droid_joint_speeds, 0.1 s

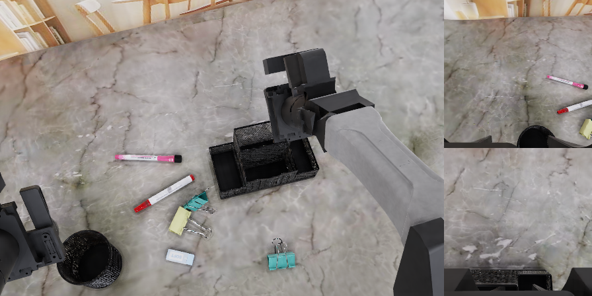R joints 0 111 84 -29 1 2, 460 -221 73, 56 -1 -83, -3 -100 0, 35. L joints 1 72 70 -41 0 0, 333 227 215, 73 2 -68, 1 -100 -1, 74. Camera 147 1 742, 42 -12 -90, -27 -96 0

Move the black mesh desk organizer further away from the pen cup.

[0.00, 0.00, 0.00, 0.00, 0.00, 0.00, 0.53, 0.00, 0.00, 0.00, 0.00, 0.00, 0.00, 0.00]
